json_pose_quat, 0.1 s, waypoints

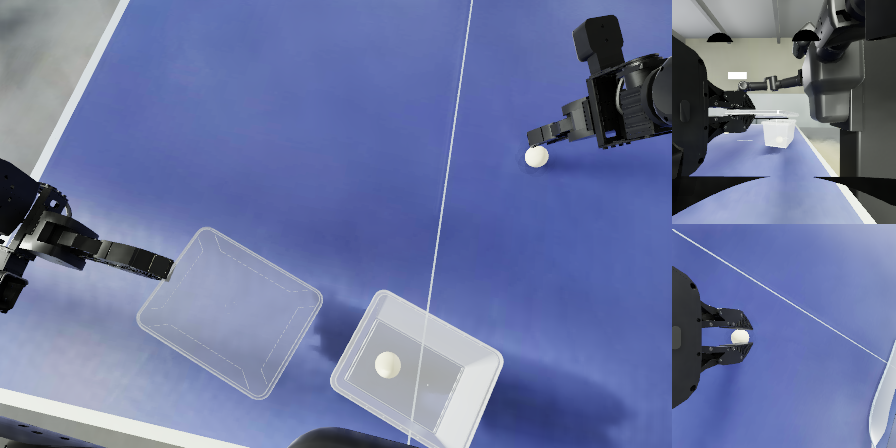R 644 -218 66, 31 15 -94, 44 -90 0, 26. L 246 308 179, -4 -100 0, -1 0 -100, 9. Camera 148 47 752, 34 8 -94, 22 -98 0
{"right": {"position": [0.644, -0.218, 0.066], "rotation": [0.041, -0.959, -0.223, -0.170], "gripper": 0.026}, "left": {"position": [0.246, 0.308, 0.179], "rotation": [0.017, -0.011, -0.709, 0.705], "gripper": 0.009}}

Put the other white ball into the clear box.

{"right": {"rotation": [0.039, -0.959, -0.224, -0.168], "gripper": 0.064}, "left": {"position": [0.247, 0.307, 0.179], "rotation": [0.019, -0.014, -0.707, 0.707], "gripper": 0.000}}
